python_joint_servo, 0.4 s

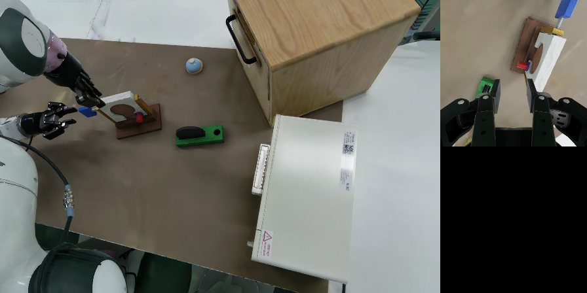R joints 25 17 5 -81 -1 96 -97, 548 -56 273, -2 0 -100, 78 63 -1, 36. L joints -16 15 11 -138 -111 97 152, 537 139 143, 34 -94 0, -94 -34 2, 42. Camera 296 -560 810, 29 24 -93, 21 -96 -18
right.servo_j([0.433, 0.291, 0.096, -1.417, -0.017, 1.682, -1.697])
right.gripper.move(0.036)
left.servo_j([-0.286, 0.254, 0.196, -2.414, -1.937, 1.688, 2.651])
left.gripper.move(0.042)

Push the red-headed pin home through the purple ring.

right.servo_j([0.433, 0.291, 0.095, -1.417, -0.016, 1.682, -1.697])
left.servo_j([-0.283, 0.257, 0.188, -2.412, -1.939, 1.691, 2.654])
